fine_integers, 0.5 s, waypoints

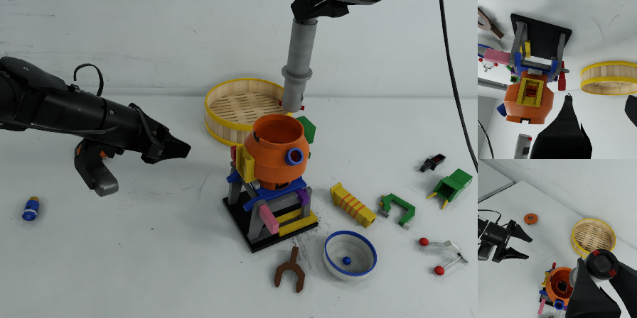R 431 -68 382, 61 51 -61, 66 -75 4, 30. L 433 122 171, 42 -64 -64, 78 62 -11, 62. Camera 14 19 515, 74 -1 -67, 0 -100 1
43076,-6763,38225,-24098,-9413,-12086,2988,43280,12207,17068,9589,21314,-5839,6248

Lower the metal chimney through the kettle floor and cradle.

42482,-4941,36538,-24005,-9941,-11368,1846,43379,12180,17132,9542,21315,-5824,6268
